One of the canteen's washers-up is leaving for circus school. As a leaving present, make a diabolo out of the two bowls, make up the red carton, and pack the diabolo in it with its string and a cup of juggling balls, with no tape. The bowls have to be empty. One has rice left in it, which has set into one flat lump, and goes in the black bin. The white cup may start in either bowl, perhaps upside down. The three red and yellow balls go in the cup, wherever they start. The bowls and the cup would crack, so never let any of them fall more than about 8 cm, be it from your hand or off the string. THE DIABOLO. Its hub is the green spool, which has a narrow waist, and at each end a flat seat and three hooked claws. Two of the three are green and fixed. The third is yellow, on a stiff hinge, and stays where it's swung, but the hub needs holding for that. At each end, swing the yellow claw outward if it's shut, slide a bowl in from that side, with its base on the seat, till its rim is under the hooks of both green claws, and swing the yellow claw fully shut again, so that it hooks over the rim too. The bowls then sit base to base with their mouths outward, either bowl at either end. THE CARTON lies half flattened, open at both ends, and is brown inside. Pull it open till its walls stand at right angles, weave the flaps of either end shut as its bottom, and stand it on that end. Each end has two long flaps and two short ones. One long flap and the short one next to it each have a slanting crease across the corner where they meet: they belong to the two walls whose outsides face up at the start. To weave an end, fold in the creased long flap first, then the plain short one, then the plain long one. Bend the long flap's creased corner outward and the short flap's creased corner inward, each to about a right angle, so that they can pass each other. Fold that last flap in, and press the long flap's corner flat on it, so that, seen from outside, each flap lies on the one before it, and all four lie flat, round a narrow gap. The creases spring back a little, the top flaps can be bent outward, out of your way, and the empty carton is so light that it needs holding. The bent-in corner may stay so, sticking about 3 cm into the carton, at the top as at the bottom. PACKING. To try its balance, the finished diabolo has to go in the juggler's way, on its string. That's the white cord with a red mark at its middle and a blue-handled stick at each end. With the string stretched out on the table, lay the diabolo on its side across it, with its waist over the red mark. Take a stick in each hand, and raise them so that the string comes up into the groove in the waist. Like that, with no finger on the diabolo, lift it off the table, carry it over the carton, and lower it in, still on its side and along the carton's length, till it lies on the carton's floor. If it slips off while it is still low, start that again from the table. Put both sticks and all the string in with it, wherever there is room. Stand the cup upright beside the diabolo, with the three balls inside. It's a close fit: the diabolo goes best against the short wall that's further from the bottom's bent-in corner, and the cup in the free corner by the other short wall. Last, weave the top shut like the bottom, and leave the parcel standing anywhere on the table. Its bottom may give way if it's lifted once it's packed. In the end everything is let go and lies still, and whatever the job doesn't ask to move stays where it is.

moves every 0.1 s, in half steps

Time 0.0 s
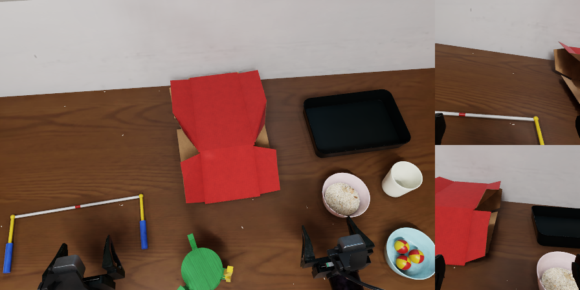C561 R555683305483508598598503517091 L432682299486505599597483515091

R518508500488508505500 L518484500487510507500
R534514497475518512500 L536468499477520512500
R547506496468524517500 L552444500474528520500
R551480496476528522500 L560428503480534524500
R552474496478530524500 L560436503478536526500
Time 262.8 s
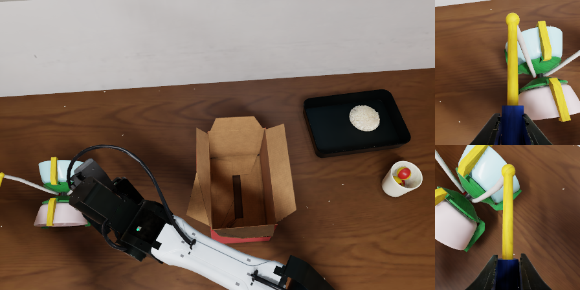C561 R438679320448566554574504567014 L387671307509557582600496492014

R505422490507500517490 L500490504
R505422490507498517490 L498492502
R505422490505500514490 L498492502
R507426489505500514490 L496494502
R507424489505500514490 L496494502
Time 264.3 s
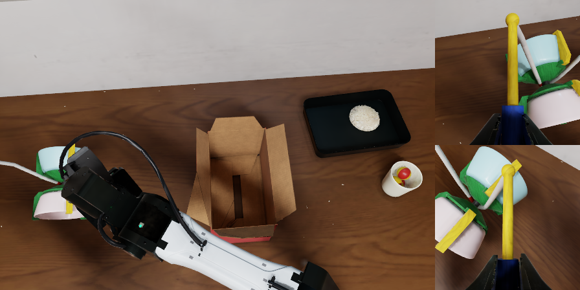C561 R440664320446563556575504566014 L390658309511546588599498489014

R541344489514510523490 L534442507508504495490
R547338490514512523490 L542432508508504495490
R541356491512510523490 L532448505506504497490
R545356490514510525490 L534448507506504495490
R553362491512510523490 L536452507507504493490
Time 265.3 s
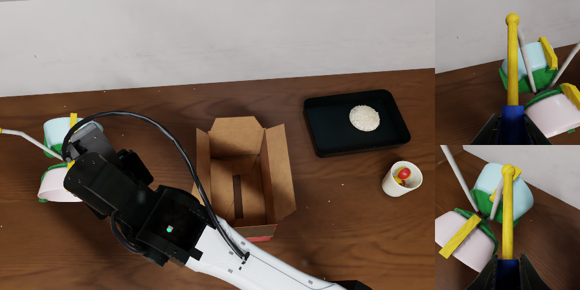C561 R450639319446553566579504561014 L407634313519534592598498480014

R597374498512514521490 L567452514505502492490
R605376497514514521490 L571450510504500494490
R607382495514514519490 L567454510504496496490
R595406492511512515490 L545472512500494496490
R595428492507510511490 L541486514497492494490
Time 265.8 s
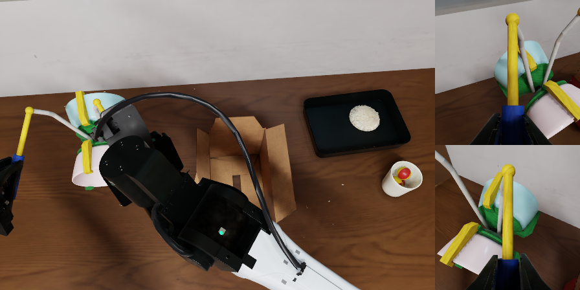C561 R463623321447544572583508556014 L425622314527527592596499472014

R595446492505510506490 L543490518494490496490
R583458491504508504490 L533494515494488497490
R585458489504508504490 L535494515494486497490
R596460486503508506490 L543496518494486499490
R592464486503506506490 L539498517494488499490
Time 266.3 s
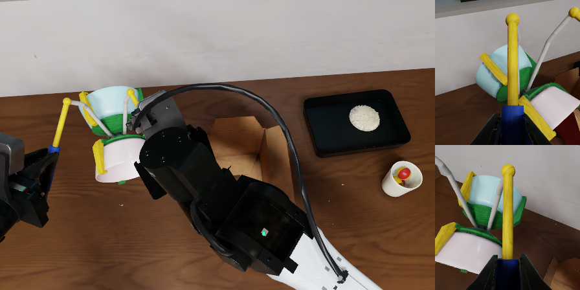C561 R477620323452545576586507550014 L440619316533527590594496467014

R594464484503506506490 L539496517494486501490
R596466482501504506490 L543494518496484504490
R594472482500504504490 L547494518496484504490
R594476482500502504490 L542496522496482504490
R592478480502502504490 L542496524496482504490
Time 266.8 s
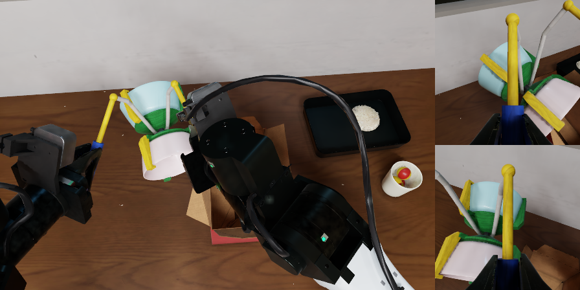C561 R493617324457545578589507545014 L457617316538529588592495462014

R586480479 L536498527496480504490
R586484479500500504490 L539504531494480503490
R588488479500500502490 L543508534494480505490
R564490477 L523510532494480505490
R558494477500496504490 L519512532496478506490
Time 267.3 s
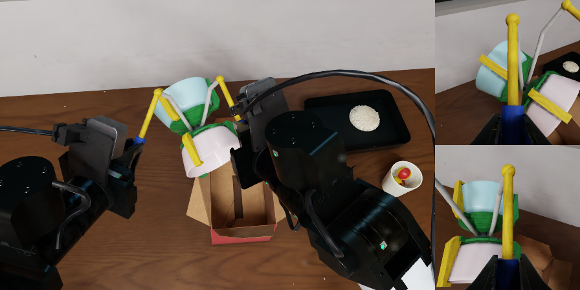C561 R508616325461546580591507541014 L471616318540531586591494459014

R562500477498496504490 L526512528496478506490
R574512480498498502490 L540518528496482506490
R570512476 L539522531496480506490
R546504474502494502490 L518520530497478506490
R536502475502492504490 L512520529499478506490
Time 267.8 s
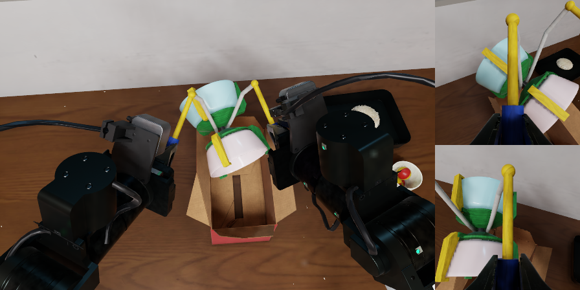C561 R521620325464549580592507538014 L483619319540534585591493459014

R534504477502492504490 L508516527499480506490
R536510479502494504490 L512518525499482506490
R520502478502494504490 L504520526499482506490
R516496475504494504490 L502518526499482506490
R518496475504494504490 L500518524499482506490
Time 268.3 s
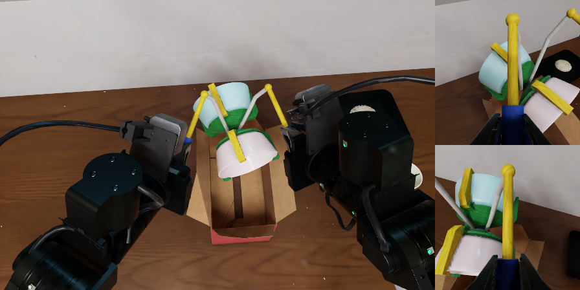C561 R528623326464550579592507538014 L489620319539534585592493461014

R520498476504494504490 L502522524499484508490
R518496477504494504490 L500522524499484508490
R514494477504494504490 L498520524499484508490
R512494477504496504490 L498520524499484508490
R514496477504496504490 L500522524499484508490
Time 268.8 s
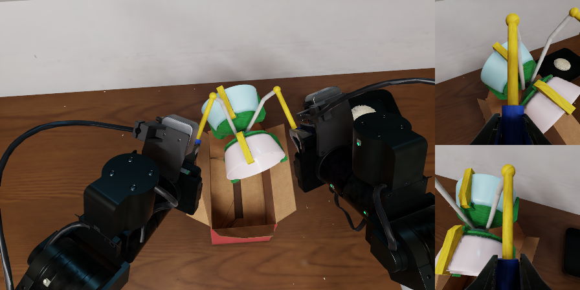C561 R531624326464551578592507538014 L492621320539535585592493461014

R510494477504496504490 L496518524501486508490
R506492478504496504490 L490516521501484508490
R502490478504494504490 L486516521501484508490
R502490478504496504490 L486516521499484508490
R502490478504496504490 L486516521499486508490
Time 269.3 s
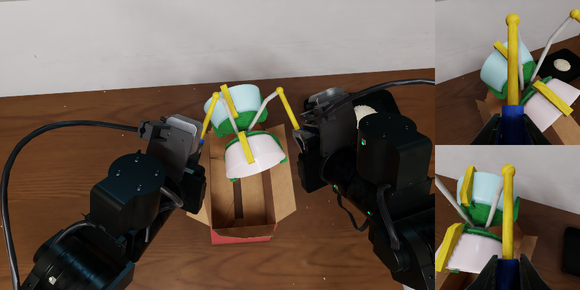C561 R532625326464551578592506538014 L493621320539535585592493461014

R500492478504496504490 L486516521499486508490
R500490478504496504490 L486516519499486508490
R502490478504496504490 L486516521499486508490
R500490478504496504490 L486516519501486508490
R500490478504496504490 L486516519499486508490
R502492478503496506490 L486516519499486508490
R502490478503496506490 L486516519499486508490
R502490478504496504490 L486516521499486508490
R500490478504496504490 L486516519499486508490
R502490478506498504490 L487514517501488506490
R502490478506498504490 L487510515501488506490
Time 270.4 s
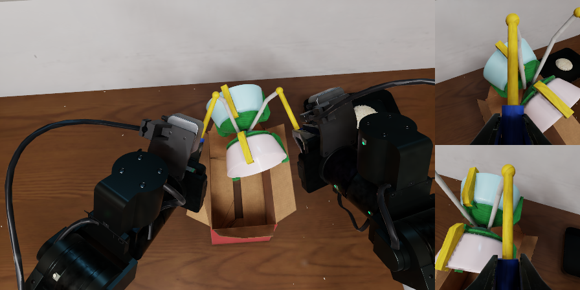C561 R532625326464551578592507538014 L493622321538536585592493462014

R502490478504498504490 L487510513501488506490
R500490478504496504490 L485512513499488506490
R500488478503496506490 L487512513499488506490
R500488478504496504490 L487512513499488506490
R500488478504498504490 L487512513499488506490
R502488478504498504490 L487512513499490506490
R500488478504498504490 L487512513499490506490
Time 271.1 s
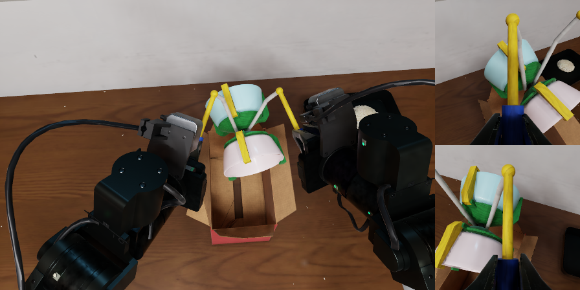C561 R532625326464551578592507538014 L492622321537535586593493463014

R500488478503496506490 L489512511499490506490
R500488478503496506490 L489512511499492506490
R500488478504496504490 L491512511499492506490
R502488478504498504490 L491512509499492506490
R502488478504498504490 L491510509499492506490
R500490478504498504490 L491510509499492506490
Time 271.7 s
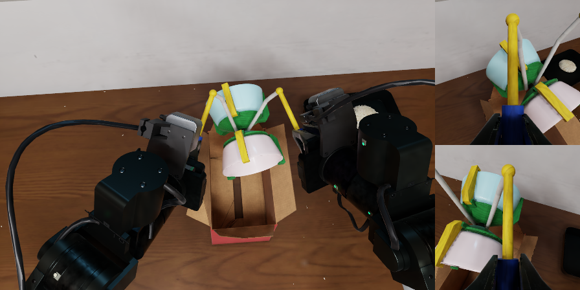C561 R532625326464551578592507538014 L492622321536535586593494464014

R500488478504496504490 L493510509500492504490
R500488478503496506490 L493510509500494504490
R500494474502496504490 L493516509497494506490
R502498472 L493522507496494506490
R503512468496498502490 L493532507491494507490
R505524462492498499490 L493544507487494509490
R503534460488498497490 L495556508483494511490
R504538458486498497490 L495562508481494512490
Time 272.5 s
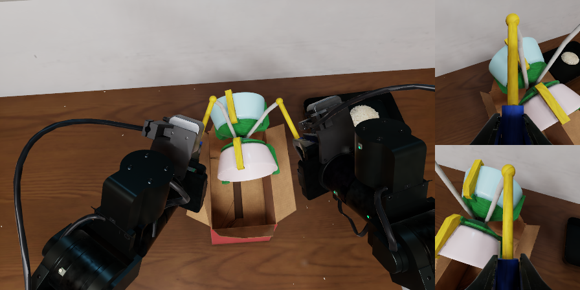C561 R533630323465557575592507538014 L492626321534541584594494465014

R505538462486498495490 L495564508479496512490
R503538466486498495490 L495564508479496512490
R501540470486498495490 L496562506479496510490
R500542474484498495490 L496562506479496510490
R498550478481498492490 L494562505477496510490
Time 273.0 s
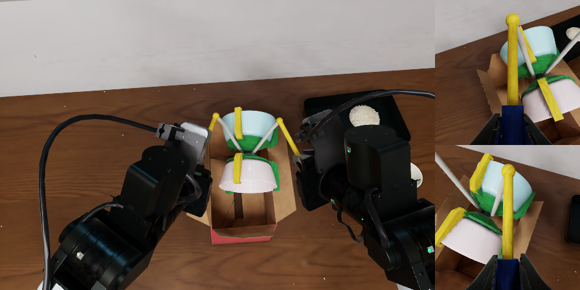C561 R535638320469567568593507536014 L492637320532554578594495465014

R495554484479498490490 L494566505475496512490
R495560488477498490490 L493568507475496512490
R497560488477498490490 L491562511477496512490
R497556486479498492490 L489554511479494510490
R495552486481496492490 L489548511479494508490
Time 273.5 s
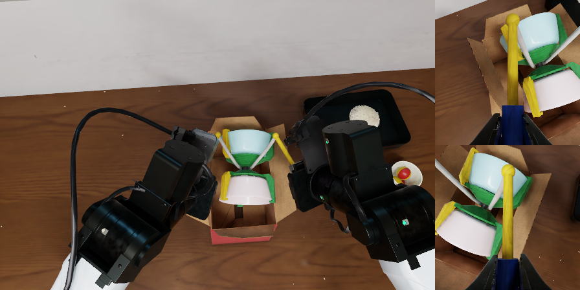C561 R535648319473577558593506535014 L492649319528568568594496465014

R495550490483496492490 L491544515483494509490
R495548492485498493490 L490542519485494507490
R494548497485498493490 L490542523485494509490
R494546499484498495490 L488542525485494509490
R494544505484500495490 L489540531487494507490
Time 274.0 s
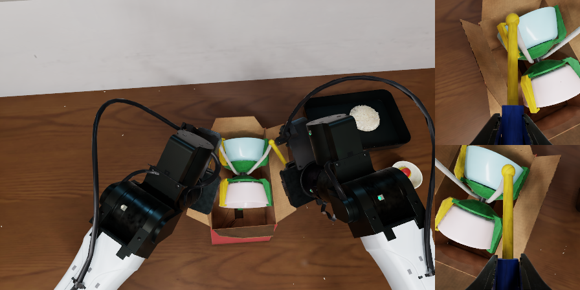C561 R534657322478585548594505535014 L492658322524577560594496467014

R493540507486500495490 L489538531487494507490
R495532510488500495490 L489532531489494507490
R495522510492500497490 L489528531491496507490
R495508512494502499490 L489522531493496507490
R495498514 L487518531494496505490
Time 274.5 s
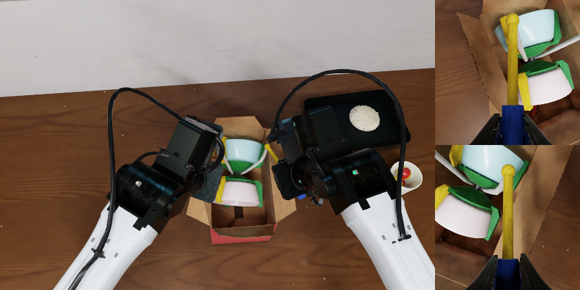C561 R533665325481590540594504534014 L493663327522581555595495469014

R495492516500502500490 L487514531496496506490
R495490514 L487514531496494506490
R497490514500502502490 L487514529495496508490
R497492514 L487516529495496508490
R497494514500502502490 L486518527495496508490
